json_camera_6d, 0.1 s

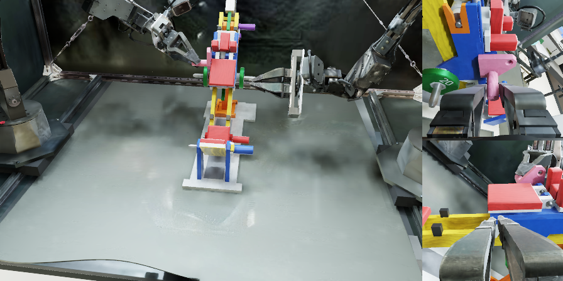R 99 -133 929, -99 -7 9, 8 -98 18, 0. L -34 -188 960, 80 57 -19, -10 -19 -98, 13. Camera 587, 0 -83 -56
{"right": {"position": [0.099, -0.133, 0.929], "rotation": [-0.081, -0.185, -0.979, 0.081, -0.981, 0.178], "gripper": 0.000}, "left": {"position": [-0.034, -0.188, 0.960], "rotation": [0.592, -0.801, 0.091, -0.102, -0.187, -0.977], "gripper": 0.013}}

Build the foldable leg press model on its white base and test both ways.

{"right": {"position": [0.099, -0.133, 0.929], "rotation": [-0.081, -0.183, -0.980, 0.082, -0.981, 0.176], "gripper": 0.000}, "left": {"position": [-0.029, -0.188, 0.960], "rotation": [0.589, -0.803, 0.094, -0.101, -0.188, -0.977], "gripper": 0.006}}
